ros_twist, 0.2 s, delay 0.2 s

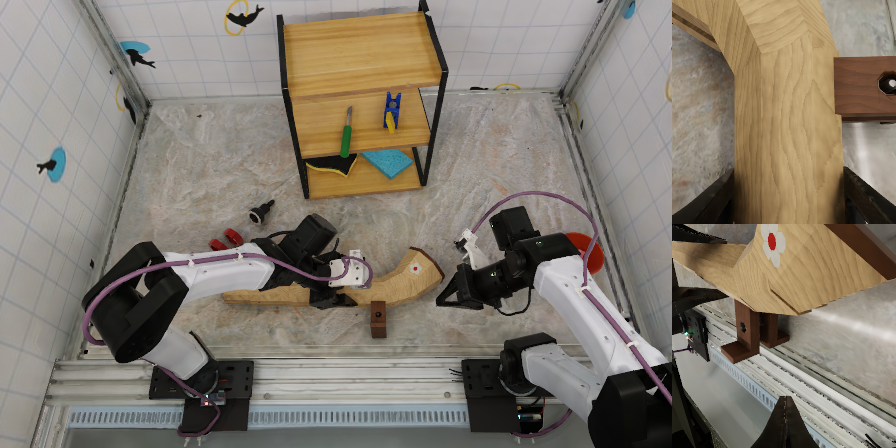R 122 -161 118, -5 69 -72, 5 -72 -69, 0. L 168 7 55, -1 -63 -78, -100 4 -2, 54. Camera -179 5 951, 49 3 -87, 0 -100 -4

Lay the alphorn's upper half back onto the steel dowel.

right_twist: {linear: {x: 0.000, y: 0.000, z: 0.000}, angular: {x: 0.00, y: 0.00, z: 0.00}}
right_gripper: {position: 0.000}
left_twist: {linear: {x: 0.000, y: 0.000, z: 0.000}, angular: {x: -0.02, y: 0.00, z: -0.01}}
left_gripper: {position: 0.080}
